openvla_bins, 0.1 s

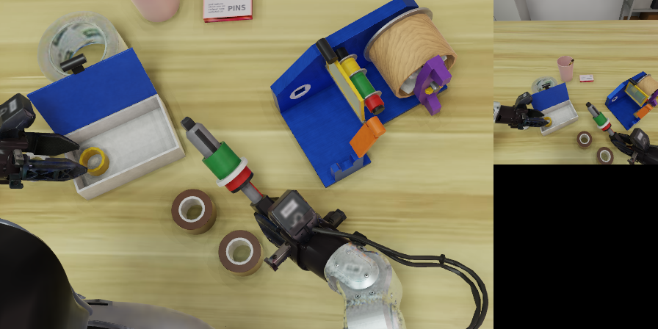R 25 55 849, -57 -39 72, -70 69 -18, 20. L -210 -8 874, 87 4 49, -38 -57 73, 45. Camera 877, -14 -30 -94

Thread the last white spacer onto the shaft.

128 128 128 128 128 128 0 121 128 132 135 123 130 138
